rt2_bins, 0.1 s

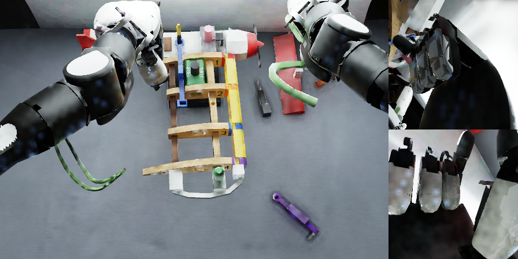R 634 -164 110, 2 18 -98, -100 10 0, 31, tips 38 100 70, 40 44 76, 25 72 4, 40 72 -9, 54 69 -26. L 582 110 138, 6 -70 -71, 100 7 2, 22, tips 30 -93 68, 31 -47 68, 17 -69 6, 31 -69 -8, 46 -70 -20. Camera 169 52 745, 44 0 -90, 0 -100 0

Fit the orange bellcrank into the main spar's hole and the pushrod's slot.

0 128 120 122 117 125 129 184 128 128 128 128 128 128 128 128 128 128 128 128 128 128 128 127 127 127 129 129 127 180 128 128 128 128 128 128 128 128 128 128 128 128 128 128 128
